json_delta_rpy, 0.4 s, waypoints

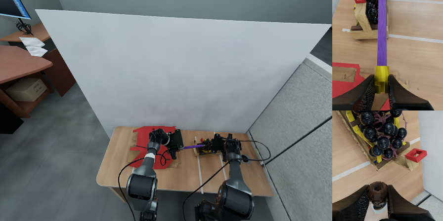R 321 -279 160, 43 -22 -87, 85 -24 48, 24. L 288 17 165, 16 -53 -83, -98 -20 -6, 19. Camera -120 79 924, 69 3 -72, 8 -100 3

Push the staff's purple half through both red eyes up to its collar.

{"right": {"position": {"x": 8.4, "y": 18.5, "z": 10.2}, "rotation": {"roll": 10.8, "pitch": 0.8, "yaw": -10.2}, "grip": 0.00}, "left": {"position": {"x": 44.1, "y": 33.1, "z": -13.9}, "rotation": {"roll": 5.0, "pitch": -2.9, "yaw": -0.4}, "grip": 0.00}}
